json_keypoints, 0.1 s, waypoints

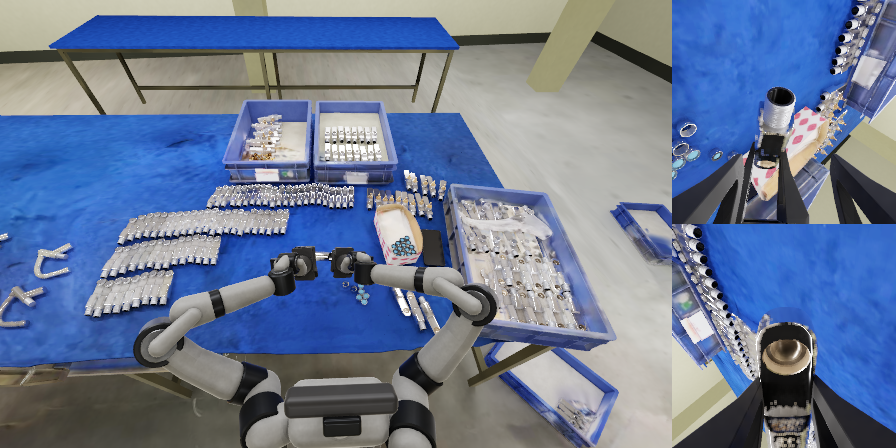R 488 -10 144, 68 33 -65, -71 8 -70, 28. L 454 66 197, 69 -28 -66, 70 8 71, 54. Camera -69 18 1013, 63 -3 -77, -4 -100 2
{"right": {"points": [406.1, -48.9, 222.1, 505.0, -11.9, 160.3, 470.9, -7.9, 126.7]}, "left": {"points": [370.3, 100.1, 276.6, 479.6, 68.9, 223.3, 427.7, 63.0, 171.3]}}

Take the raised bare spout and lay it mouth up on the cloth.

{"right": {"points": [411.4, -51.9, 224.0, 500.8, -10.4, 154.8, 487.1, -9.8, 140.3]}, "left": {"points": [370.2, 95.3, 267.3, 479.3, 58.6, 216.6, 427.5, 57.2, 162.0]}}
